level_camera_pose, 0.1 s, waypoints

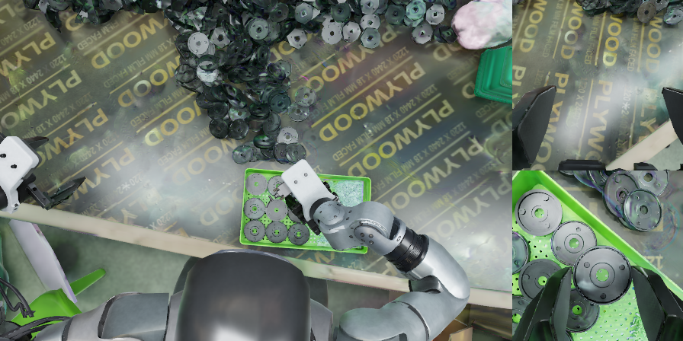R 94 819 49, -28 87 40, 82 0 58, 42. L -294 679 83, 51 70 49, 69 0 -72, 81. Camera 878, 2 99 10, 100 -2 0
R524705262472587540582500558042 L427670271551570549569500428081

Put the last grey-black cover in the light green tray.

R525705262472587540582500558028 L427670271551571549570500428082
